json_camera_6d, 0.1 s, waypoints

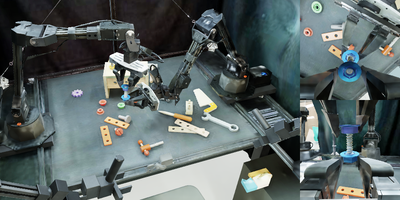R -96 0 1105, -87 11 -49, -46 -53 71, 23. L -92 -45 1071, -9 80 59, 80 41 -43, 33. Camera 831, 0 -79 -61
{"right": {"position": [-0.096, 0.000, 1.105], "rotation": [0.184, -0.840, -0.510, -0.464, -0.532, 0.708], "gripper": 0.023}, "left": {"position": [-0.092, -0.045, 1.071], "rotation": [0.590, -0.438, 0.678, 0.803, 0.409, -0.434], "gripper": 0.033}}

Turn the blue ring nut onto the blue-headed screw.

{"right": {"position": [-0.096, 0.002, 1.107], "rotation": [0.178, -0.836, -0.519, -0.467, -0.536, 0.704], "gripper": 0.014}, "left": {"position": [-0.087, -0.050, 1.064], "rotation": [0.938, -0.158, 0.310, 0.342, 0.577, -0.742], "gripper": 0.000}}
